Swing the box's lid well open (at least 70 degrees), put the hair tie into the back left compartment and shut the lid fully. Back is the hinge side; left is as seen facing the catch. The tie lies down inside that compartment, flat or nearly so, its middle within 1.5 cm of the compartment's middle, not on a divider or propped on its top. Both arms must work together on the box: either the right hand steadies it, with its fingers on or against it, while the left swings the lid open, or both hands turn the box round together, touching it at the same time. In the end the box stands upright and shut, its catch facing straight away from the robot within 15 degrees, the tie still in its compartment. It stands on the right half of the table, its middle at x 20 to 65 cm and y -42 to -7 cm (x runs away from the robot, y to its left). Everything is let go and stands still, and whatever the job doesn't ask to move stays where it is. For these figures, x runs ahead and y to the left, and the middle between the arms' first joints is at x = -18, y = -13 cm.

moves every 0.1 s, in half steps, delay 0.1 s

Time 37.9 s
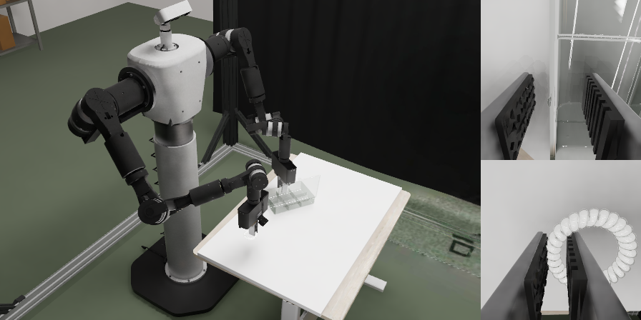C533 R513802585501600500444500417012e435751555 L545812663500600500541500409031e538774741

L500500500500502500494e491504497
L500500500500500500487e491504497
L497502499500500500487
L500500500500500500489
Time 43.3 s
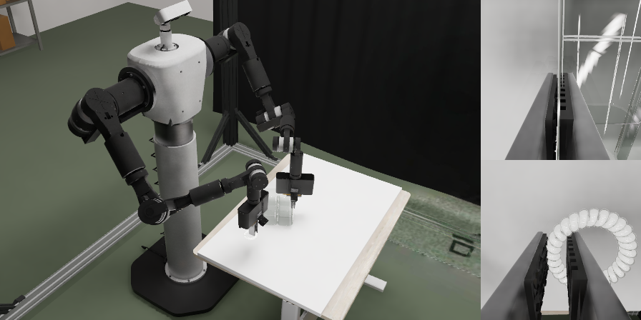C533 R513802585501600500444500417012e435751555 L554810633500600501401500511002e547751717

L492500481500522500500e485496481
L492500481500520500500e482498481
L485502474500530500500
L489500481500522500500
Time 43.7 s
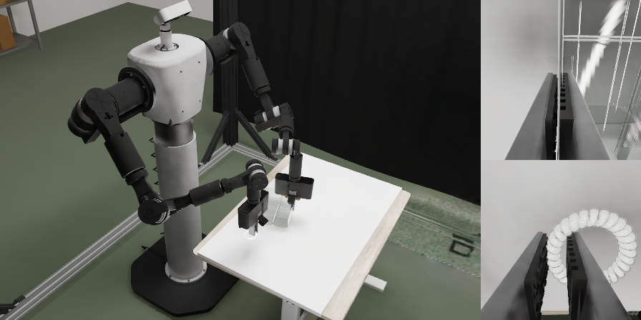C533 R513802585501600500444500417012e435751555 L553811628500600501405500530002e545748713

L490500482500522500500
L487502477500528500500
L489502481500522500500
L493504486500518500500e481502486
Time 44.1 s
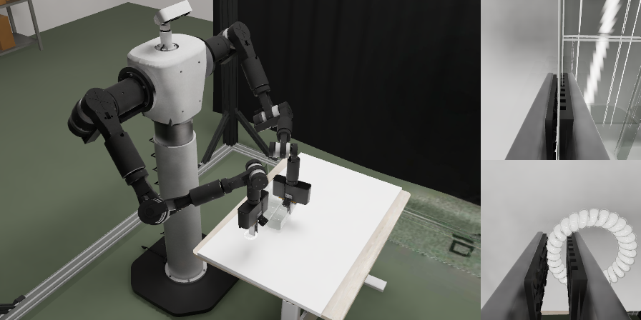C533 R513802585501600500444500417012e435751555 L550811624500600501412500547002e544746709

L491506487500518500500e479504487
L489510491498510501500
L496510498
L500510500
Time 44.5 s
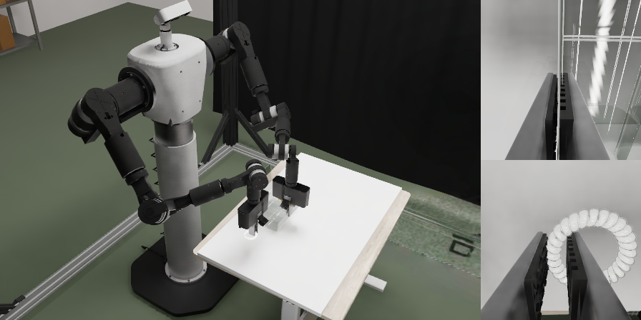C533 R513802585501600500444500417012e435751555 L549811621501600500417501556002e542745707

L500508500
L501504502502500499525
L500502500502500499525
L500500500500500500512
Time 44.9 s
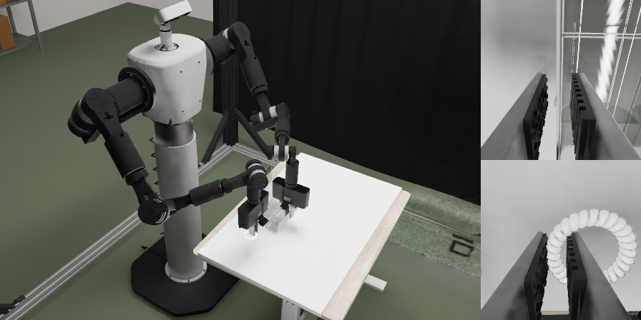C533 R513802585501600500444500417012e435751555 L549813621501600500417501556021e541745707

hold
hold
hold
L500468500
L500436500
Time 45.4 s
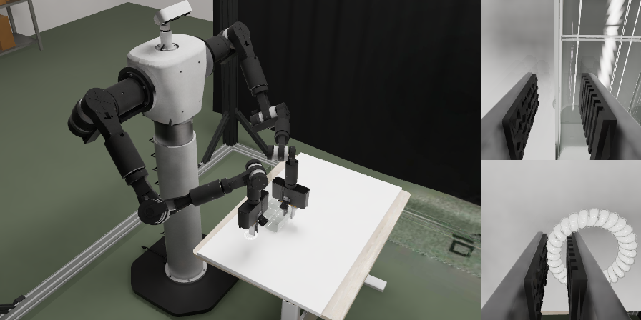C533 R513802585501600500444500417012e435751555 L549812621501600500417500556027e542745707

L521434532498500501518
L546436561500500500518
L560444578500498500523
L557442577499498498518
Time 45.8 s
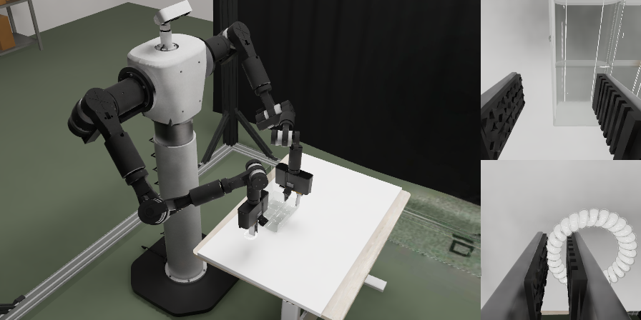C533 R513802585501600500444500417012e435751555 L553799630500600501418499557051e548745713

L558442579499498498524
L557442577500500500518
L558442579500500500505
L557440577
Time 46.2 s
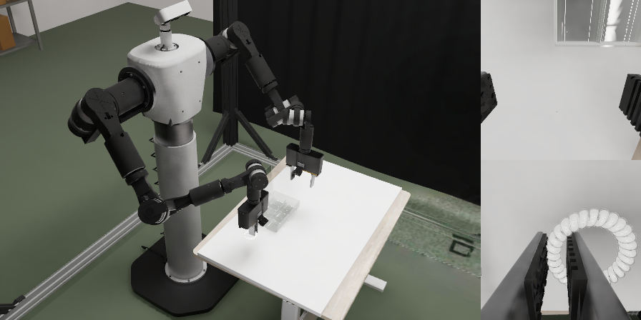C533 R513802585501600500444500417012e435751555 L564787646500600501417499556081e558745724

L535468544
L514492510
hold
hold
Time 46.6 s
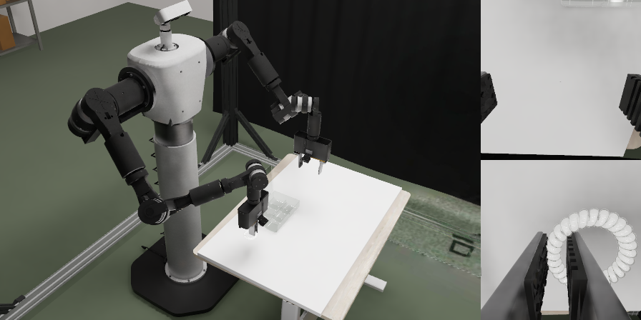C533 R513802585501600500444500417012e435752557 L571780654501600501417500555081e563744730

hold
R544498579514498481500e506532544
R617472717540496449500e513584631
R619452738546500447500e512588654
R553468633528500474500e505546590
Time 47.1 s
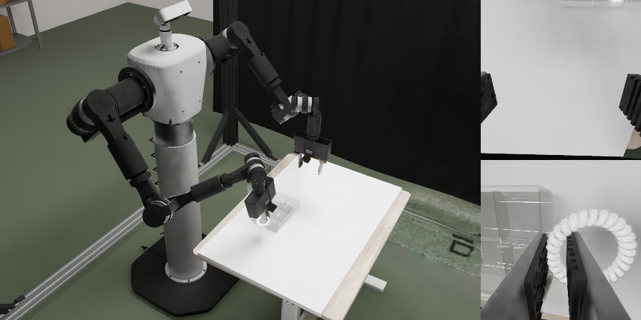C533 R528798610523596516448526419012e436759567 L571780654501600501417500555081e563744730

R509492535508500494500
hold
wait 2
R492506503502500503500
R484514506503498505500
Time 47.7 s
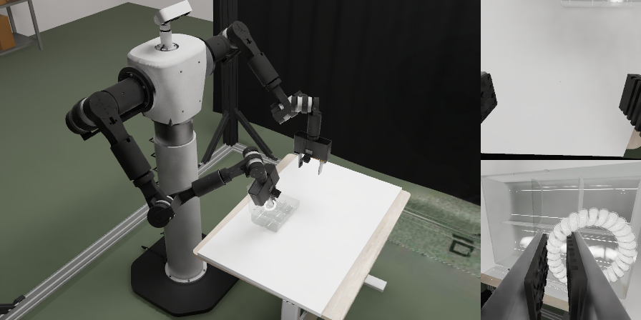C533 R532795621530592524450536421012e436764578 L571780654501600501417500555081e563744730

R481518508504498507500
R480518506506500506500
R483518507506500506500
R480520506504498507500
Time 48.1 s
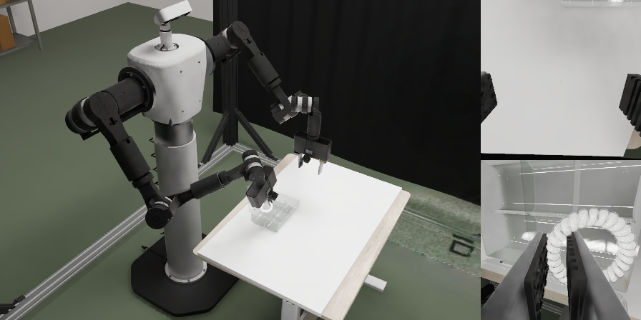C533 R529799623526593527449537422012e435766578 L571780654501600501417500555081e563744730

R480518506504498507500
R480518506506500506500
R489522505
R496526501
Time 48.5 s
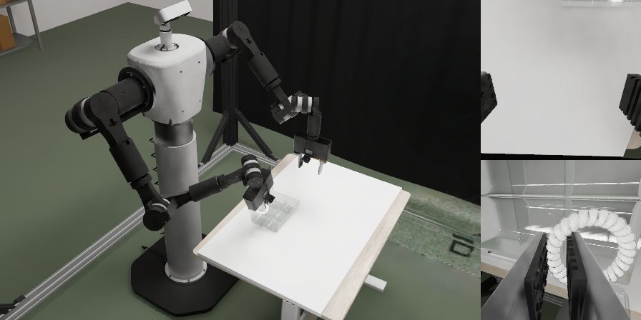C533 R525802624522592531449538423012e433768579 L571780654501600501417500555081e563744730

R498528501
R498528501
R497526499
R499524498
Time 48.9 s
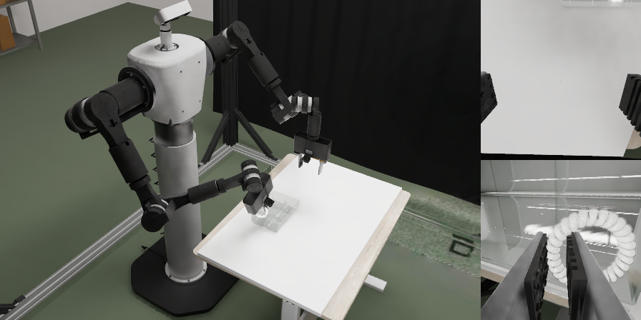C533 R525807625522592532449539423012e431769579 L571780654501600501417500555081e563744730

R500520500
R498518501
R498514501
R498510501
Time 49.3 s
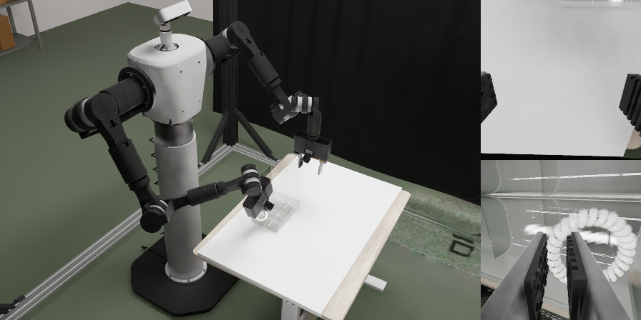C533 R525811624522592532449539423012e430770580 L571780654501600501417500555081e563744730

R500508500
R500506500
R500504500500500500514
R500502500500498500513
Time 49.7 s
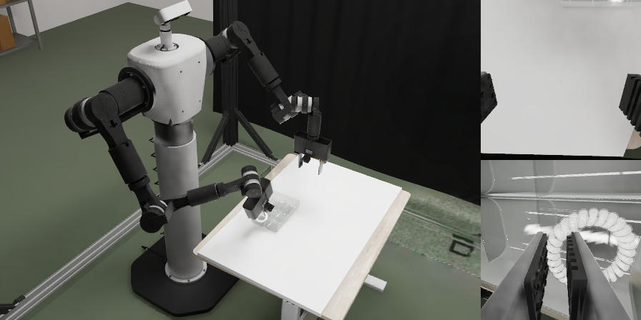C533 R525813624522592532449539423015e429771580 L571780654501600501417500555081e563744730

R500500500498498501505
hold
hold
hold
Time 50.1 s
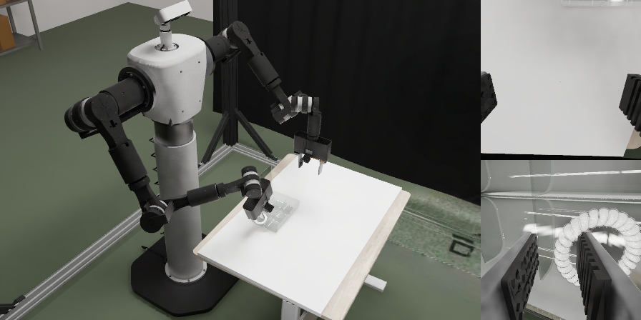C533 R525813624521592531449538423025e429771580 L571780654501600501417500555081e563744730

R499484498
R499468498
R503436501493500504500
R506410501488500508500
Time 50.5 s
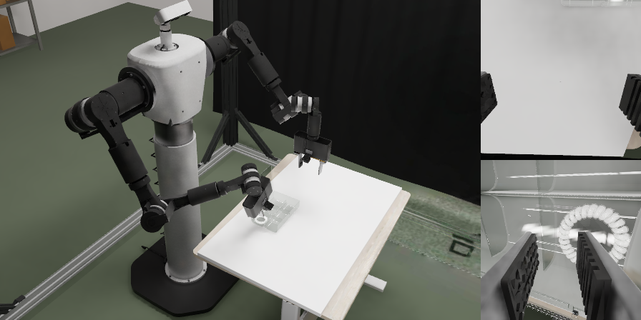C533 R523810623520593530448536422024e432769580 L571780654501600501417500555081e563744730

R512392507478500503494
R509392510468502502494
R503392522467500501488
R498394530467500498489
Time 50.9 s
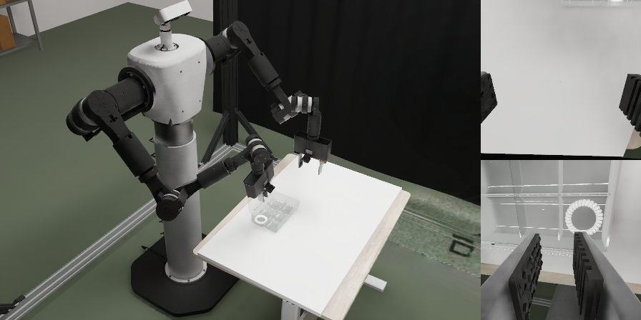C533 R523790624515598512445519419017e444758581 L571780654501600501417500555081e563744730

R482410541471500493492
R467424548473500489494
R457442551477498491495
R455448555483498492500e528468524
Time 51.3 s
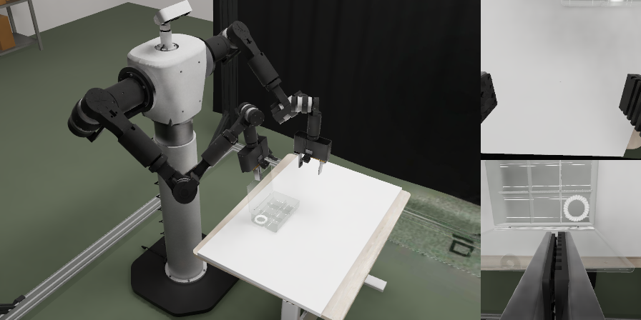C533 R518773631519598491444503417001e454749587 L571780654501600501417500555081e563744730

R474470532491498494500e517478510
R497490507
hold
R500500500498500501504
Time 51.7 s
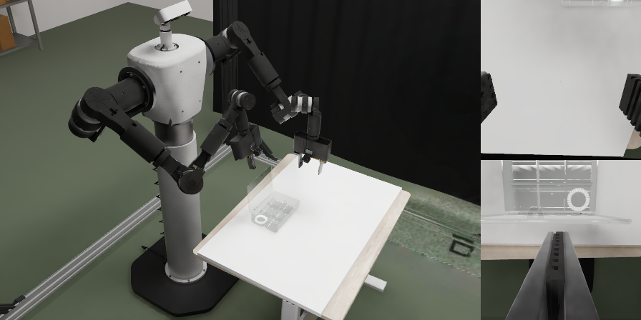C533 R513767638523596486445501417000e457746590 L571780654501600501417500555081e563744730

hold
hold
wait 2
R496510505498500497500
R492520510496500493500
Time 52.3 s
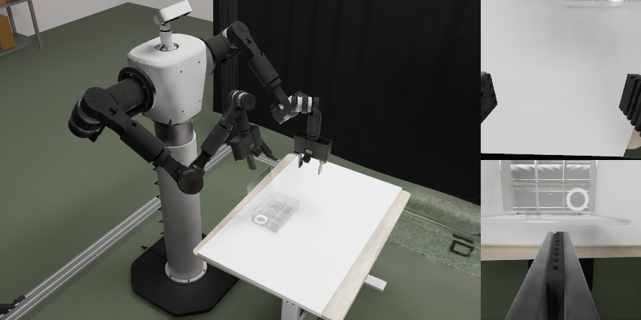C533 R513767638523596485445500417000e457746590 L571780654501600501417500555081e563744730

R489524512496500493500
R488524515497500495500
R488526515496500493500e496502491
R489526512496500493500e497498488
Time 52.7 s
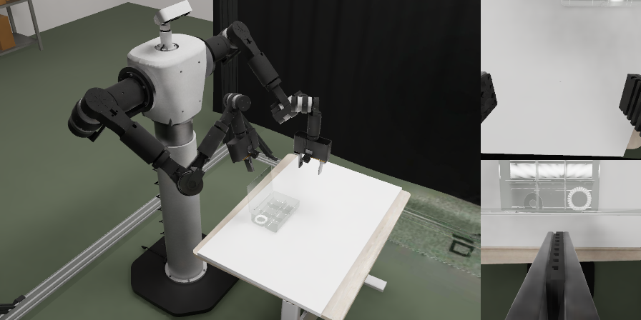C533 R511772640527595482444501417000e455748590 L571780654501600501417500555081e563744730

R491522508494500494500
R490520509494500494500
R498524504494498492500
R507526496494498492500
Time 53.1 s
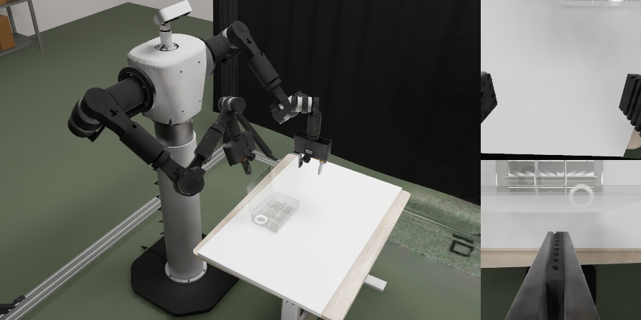C533 R510777642532592479445500417000e454749589 L571780654501600501417500555081e563744730

R507526493493500490500e498496482
R507524493493502490500e500494483
R514512486495500496500
R520502484
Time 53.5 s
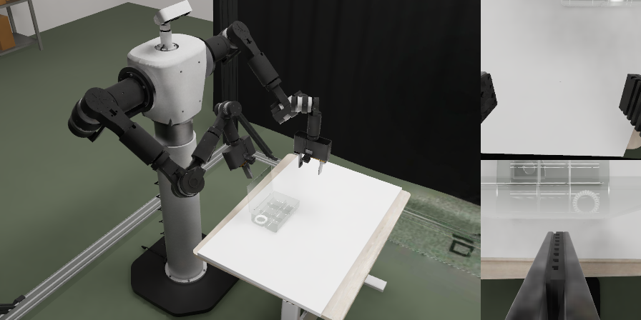C533 R512781642538589476445501417000e453749586 L571780654501600501417500555081e563744730

R525498480
R515500490
R515500490
R520498487
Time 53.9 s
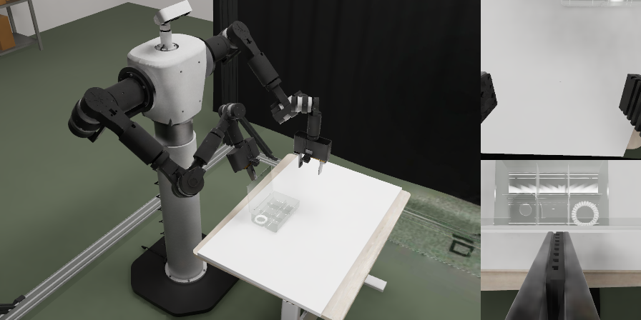C533 R516781639538589475445501417000e453748585 L571780654501600501417500555081e563744730

R524498482
R524498482e507482486
R524498482e509480484
R519498485
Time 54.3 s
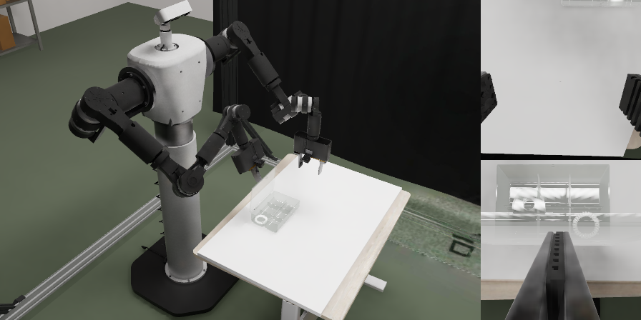C533 R520781636538589475445501417000e454746583 L571780654501600501417500555081e563744730

R517502486
R520506484
R522508483
R522506483
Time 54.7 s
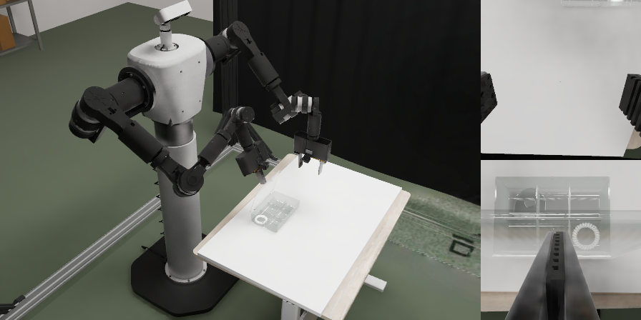C533 R525782633539589475445501417000e455744581 L571780654501600501417500555081e563744730

R522506483
R515504487
R514508488
R520514487
